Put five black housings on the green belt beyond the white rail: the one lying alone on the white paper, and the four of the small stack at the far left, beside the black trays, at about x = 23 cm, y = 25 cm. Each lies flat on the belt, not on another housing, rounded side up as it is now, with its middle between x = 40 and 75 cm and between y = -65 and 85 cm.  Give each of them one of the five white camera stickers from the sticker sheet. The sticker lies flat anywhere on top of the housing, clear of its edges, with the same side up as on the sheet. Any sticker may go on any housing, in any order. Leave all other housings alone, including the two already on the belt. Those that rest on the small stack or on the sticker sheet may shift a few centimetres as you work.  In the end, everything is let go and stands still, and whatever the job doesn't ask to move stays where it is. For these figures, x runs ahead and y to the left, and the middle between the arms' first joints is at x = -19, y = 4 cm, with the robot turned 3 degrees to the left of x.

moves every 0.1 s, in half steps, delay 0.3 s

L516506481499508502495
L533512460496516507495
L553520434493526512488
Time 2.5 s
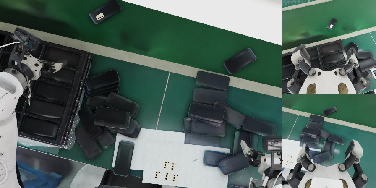C580 R590747262499557582600499502121e569724137 L429741331538556573588502452121e402736213

L567522418491532515490
L575528408491536515484
L578528405492538517488
L577530401490536517483e455478479
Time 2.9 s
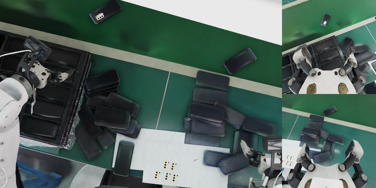C580 R590747262499557582600499502121e569724137 L436744321544561566580505441111e400735209

L580526402490536517489e448474491
L579528400490540517484
L579528400490540515489
L577528401490538515483
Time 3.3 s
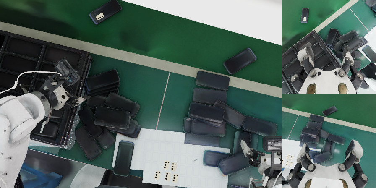C580 R590747262499557582600499502121e569724137 L452749302551571549562510422091e394733204

L578524405492538517488e468484544
L580522404492538517483e469484562
L578526403492540517489
L580526404491540515484
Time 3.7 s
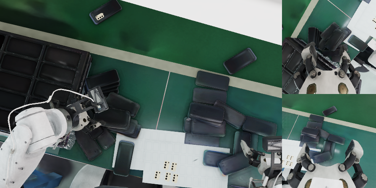C580 R590747262499557582600499502121e569724137 L468756282553580529537509408072e391731206

L581526406491538515489e534512566
L582530410493534514486e528498590
L576536414496532516491
L576546418498528515491
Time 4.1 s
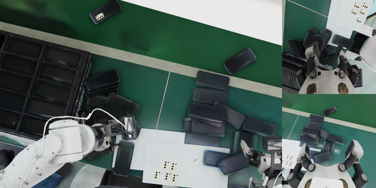C580 R590747262499557582600499502121e569724137 L483761262548587509510505401053e392731218

L578550421501526512494
L574552427501522510494
L567552435500516508500e571508527
L547540452500510506500e552500532
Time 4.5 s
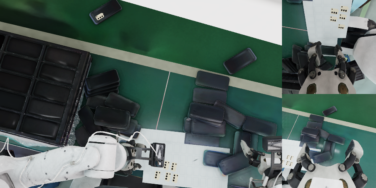C580 R590747262499557582600499502121e569724137 L500769245539592498489502401040e401732233

L532526471502510506500
L517512487
L507504494
hold
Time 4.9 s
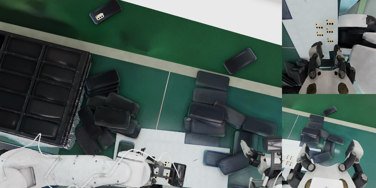C580 R590747262499557582600499502121e569724137 L511778233534594494479501402035e413733238

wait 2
L501518496
L502534491500498500500
L499536490
L498530492e495490520
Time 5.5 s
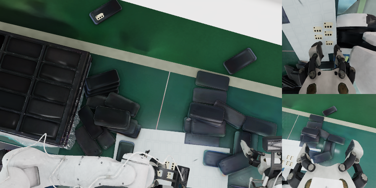C580 R590747262499557582600499502121e569724137 L513780232533594494478501403035e416733239

L499520496e496486530
L497512505
L499506502
L498504501
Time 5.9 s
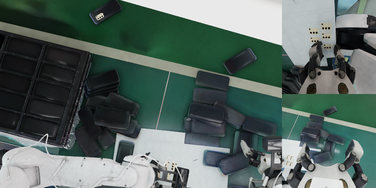C580 R590747262499557582600499502121e569724137 L513786230533594494479501402035e415733239

L498504501e497490519
L498504501e497490519
L496504501
L496504501
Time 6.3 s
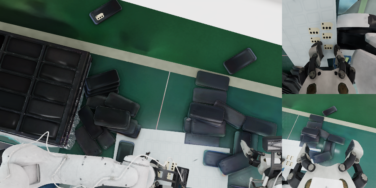C580 R590747262499557582600499502121e569724137 L514787231533594494479501402035e415732241

L496504501
L496504501
L496504501
L496504501
L496502501500498500485
L496502501500498500485
L495502497500500500491
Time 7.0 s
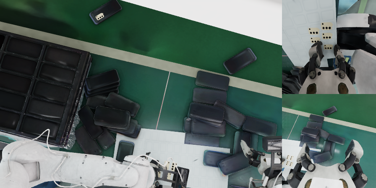C580 R590747262499557582600499502121e569724137 L514787231533594494478501402035e415731243

L496502499500500500494e501486527
L496500499497500488494e469480525
L493496498495502474494
L489494499493500467504
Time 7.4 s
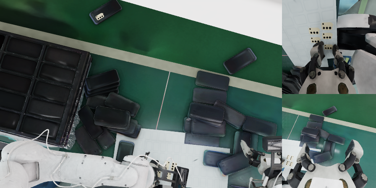C580 R590747262499557582600499502121e569724137 L514787231534594494479502402027e414731243

L489494499491500465500
L489494499491500465500
L490494501493498465500
L492494500497498482500
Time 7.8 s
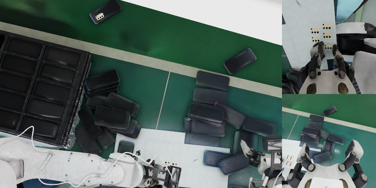C580 R590747262499557582600499502121e569724137 L513786231552585490479502402027e403727245

L494492500
L494478502
L490462503
L497470505
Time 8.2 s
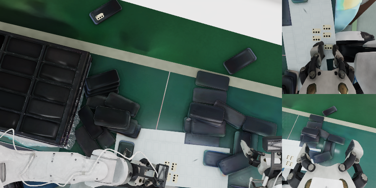C580 R590747262499557582600499502121e569724137 L512784231566574487479502402027e392724242

L503486505
L503494503
L504494501
L504494501
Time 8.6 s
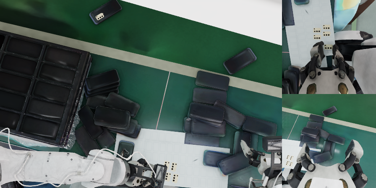C580 R590747262499557582600499502121e569724137 L510781231566574487479502402027e391722242

L504494501
L502494501
L502496501
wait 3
L486496510505524503500
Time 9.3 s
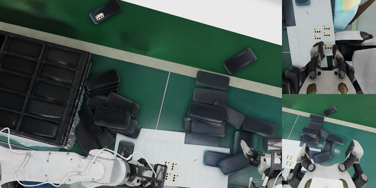C580 R590747262499557582600499502121e569724137 L510780231566574488479502402027e391722243

L472492518510550506500
L466494534515556509500
L466494534515556509500
L466496534515558509500
L466496534515558509500
L465498532515558509500
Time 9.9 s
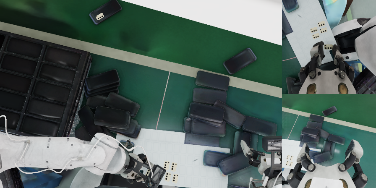C580 R590747262499557582600499502121e569724137 L504778233556577470447506415027e392717252

L467500532515558509500
L466504530515558510500e567376604
L458508538518560512500
L454512543520562511500
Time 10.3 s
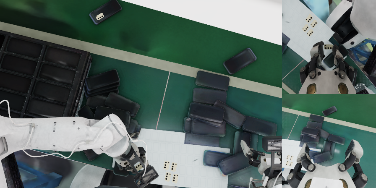C580 R590747262499557582600499502121e569724137 L497777238536583457416509447027e399708263

L454512539518560512500e586396543
L459512534516556512500e582416528
L462510535515554510500
L477506523510530506500
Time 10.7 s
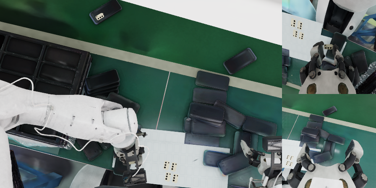C580 R590747262499557582600499502121e569724137 L490778243511589455401507489027e413686279

L492504510505506503500
L497504503e508492500
L496502499e508492500
L497502503
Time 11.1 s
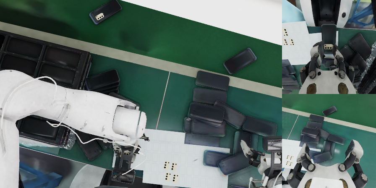C580 R590747262499557582600499502121e569724137 L485779248495592462402502518027e425675282

hold
hold
hold
hold
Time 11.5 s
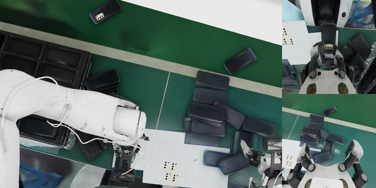C580 R590747262499557582600499502121e569724137 L484779248495592462402502518027e426674282

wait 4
L499514498502504499500
L499528496502508499500
L498530494e535492499
L498524494e537484499
L495512505503502503514
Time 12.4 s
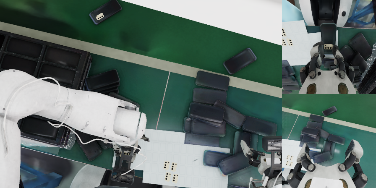C580 R590747262499557582600499502121e569724137 L484781248494593463402502520027e427674282

L497504505502500501512
L501498502502500499522
L500498500500500500515e529466499
L499498498498500501523e536460497
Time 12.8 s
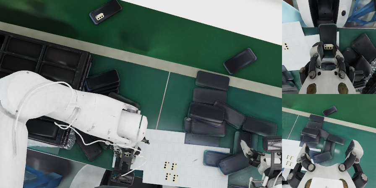C580 R590747262499557582600499502121e569724137 L484785247493593463402501522033e433672282

L494500508501502502516
L498500501498498501509
Le516486498
Le518484497
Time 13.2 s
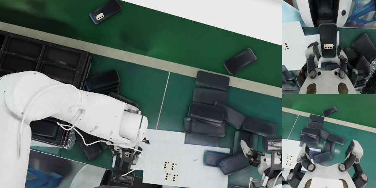C580 R590747262499557582600499502121e569724137 L484785247493593463403501522060e436669281

hold
hold
hold
hold
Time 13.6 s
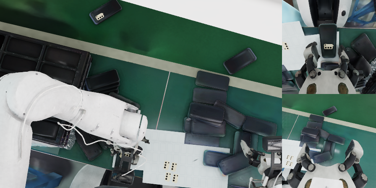C580 R590747262499557582600499502121e569724137 L484785247493593463402501522065e437668281

hold
hold
hold
L500506500
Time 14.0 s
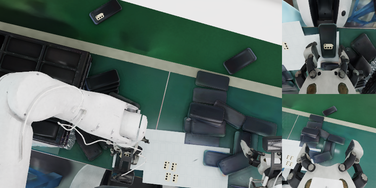C580 R590747262499557582600499502121e569724137 L484785247493592463402501522065e437667281

L500512500498498501500
L498516499
L498516499e520496497
L499508498500502500482e524488496
L498504501500502500482
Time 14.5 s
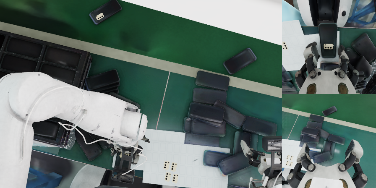C580 R590747262499557582600499502121e569724137 L484786248493592462402501521065e438668281

L494504500501500502488
L492504502501500502493
L492492502501500502493
L494480502501500502493e508472498
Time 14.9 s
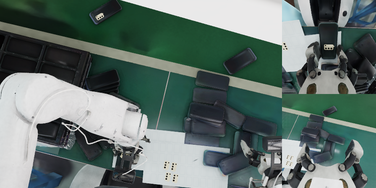C580 R590747262499557582600499502121e569724137 L485787247494592461402503521055e441667280

L501464502e507458496
L503454505
L503470503
L504490501
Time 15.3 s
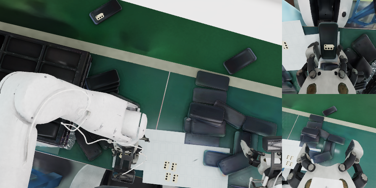C580 R590747262499557582600499502121e569724137 L484784247494592461402502520055e441664280

hold
hold
hold
hold
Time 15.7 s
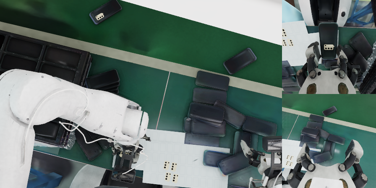C580 R590747262499557582600499502121e569724137 L485780248493592462402501521054e441659280

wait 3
L510484514500486500490
L521468532500472500490
L533460562504454499490
L539456579504440499490
L533468586501436498490e467478500
L527482588501436498490e471484499
L516496591504434501490
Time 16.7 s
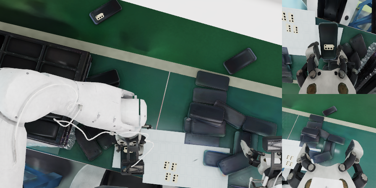C580 R590747262499557582600499502121e569724137 L490773255503592460400500494054e436657280

L513500590502434499490
L510504586499434498490
L510508586502432499490
L508508585500434500490
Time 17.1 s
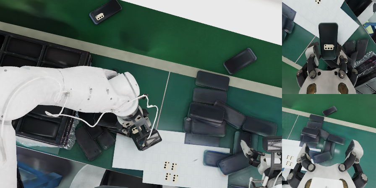C580 R590747262499557582600499502121e569724137 L496769271523591466415502448054e429655281

L510506584500436500490e472526503
L511508588502434499490e472532503
L518506582499434496490
L516508585499434498490
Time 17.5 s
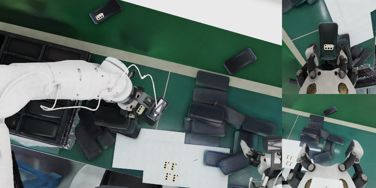C580 R590747262499557582600499502121e569724137 L499770289537591481451502413054e424657281

L517510587501434498490
L519510586501436498490
L520512584501436498490e509548502
L523514587503434497490e515556500
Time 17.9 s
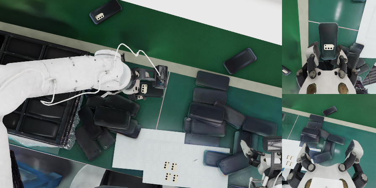C580 R590747262499557582600499502121e569724137 L502772307543590501499502400054e421663282

L524516583501434496490
L524516585501434496490
L525516588503434495490
L525520588503436495490
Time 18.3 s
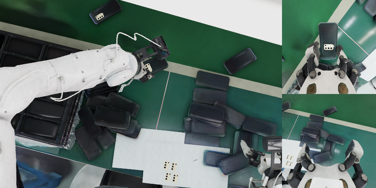C580 R590747262499557582600499502121e569724137 L506774325539589524547503412054e424672282

L525522588503434495490
L519532572507452496490
L516542554509472496490
L506544531509486496490
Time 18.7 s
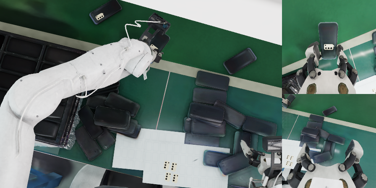C580 R590747262499557582600499502121e569724137 L511777344526587542583502445054e437683279

L501538518509494496490e538548463
L498522509506500498514
L500510500499498498513
L502500499500500500509
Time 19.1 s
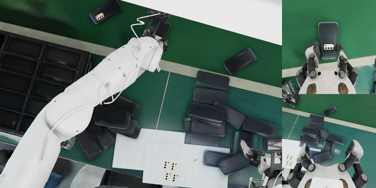C580 R590747262499557582600499502121e569724137 L514784354521583552592502460054e452694272

hold
hold
hold
hold
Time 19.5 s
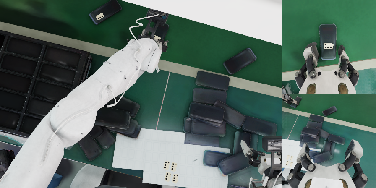C580 R590747262499557582600499502121e569724137 L514787355521582552592501461065e454697270

L496478493
L494456485
L504442451
L516440419
L524456388496522501500
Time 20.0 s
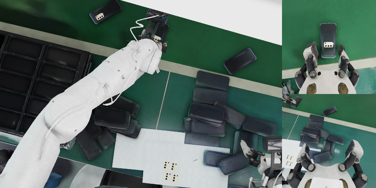C580 R590747262499557582600499502121e569724137 L513784354520582553592502462065e449695272

L521470376495536503500
L510488375496546507494e443478511
L508498374494552508494e452482506
L509502369492554508491
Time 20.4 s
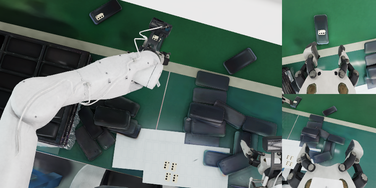C580 R590747262499557582600499502121e569724137 L515774337524583551589502454065e435685279

L506500374494554510494
L504500375494554510493
L503502377494554510495e490486503
L503502377494554510493e496492501
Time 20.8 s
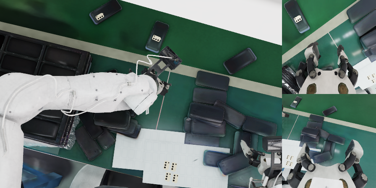C580 R590747262499557582600499502121e569724137 L517773311536586536565505425057e426680281

L504502373494554508495
L505502372494554508493
L505504372494554510495
L505510377496548509492
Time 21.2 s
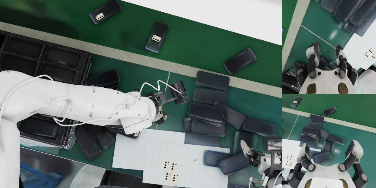C580 R590747262499557582600499502121e569724137 L519773286541590517530505405050e426677282

L503514377498544509494e538522494
L503526385498532509493e539538492
L506534389495520505500
L503530417497514505500
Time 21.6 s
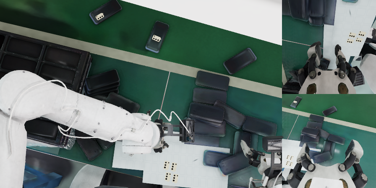C580 R590747262499557582600499502121e569724137 L520774261538592501494503400041e432675281

L497524441499510504500
L499512471
L496506486
L497504495
